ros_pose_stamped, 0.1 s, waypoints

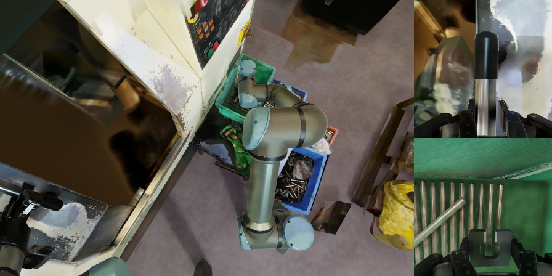R 559 -623 60, 0 0 -100, -29 96 0, 58. L 633 193 663, 76 -25 -60, 14 96 -22, 32. Camera 290 -93 1236, 20 -20 -96, -72 -69 0
right_pose: {position: {x: 0.5592, y: -0.6233, z: 0.0598}, orientation: {x: -0.144, y: 0.990, z: 0.002, w: 0.001}}
right_gripper: {position: 0.0578}
left_pose: {position: {x: 0.6326, y: 0.1932, z: 0.6628}, orientation: {x: 0.014, y: 0.894, z: -0.133, w: 0.427}}
left_gripper: {position: 0.0325}

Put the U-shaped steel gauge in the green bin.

right_pose: {position: {x: 0.5580, y: -0.6241, z: 0.0416}, orientation: {x: -0.144, y: 0.990, z: 0.002, w: 0.002}}
right_gripper: {position: 0.0179}
left_pose: {position: {x: 0.6331, y: 0.1930, z: 0.6625}, orientation: {x: 0.017, y: 0.894, z: -0.132, w: 0.429}}
left_gripper: {position: 0.0318}
